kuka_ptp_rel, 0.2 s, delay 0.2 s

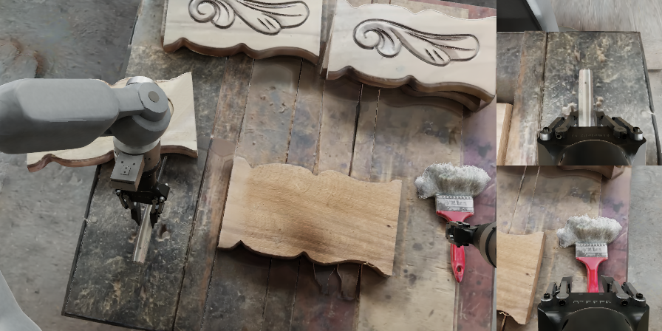R joints 66 6 -123 123 118 -42 37, 389 -348 90, 34 5 -94, 13 -99 0, 47. L joints -41 -50 115 -102 -2 -41 52, 306 225 33, -40 -1 -92, -1 100 0, 24. Camera 88 -11 1183, 30 5 -95, 17 -98 0

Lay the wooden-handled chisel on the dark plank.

R: GRIP(47.8)
L: PTP_REL {A1 0.88, A2 -0.36, A3 -0.14, A4 0.37, A5 0.82, A6 -0.04, A7 -0.42}
L: GRIP(0.0)
